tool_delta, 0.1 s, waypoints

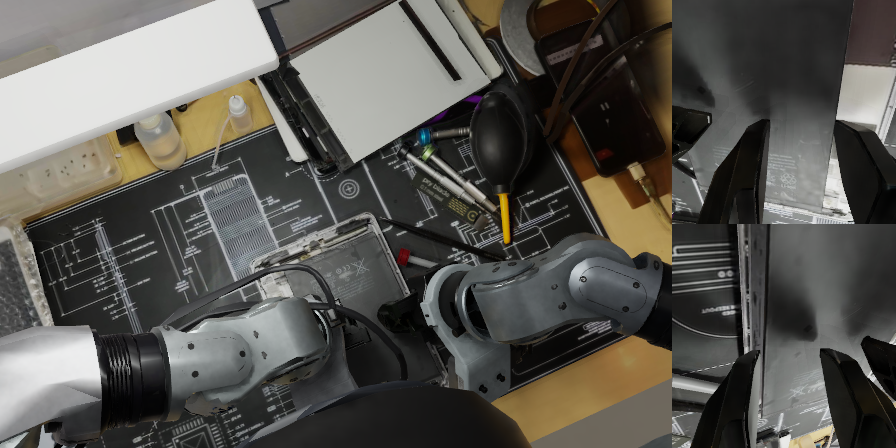R 59 667 111, -41 91 11, -84 -33 -44, 30. L -8 670 85, 17 98 13, -91 21 -36, 32. Camera 700, 0 96 28, 100 0 0

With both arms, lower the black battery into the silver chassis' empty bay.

R503492490506501500499 L498506489498500500498
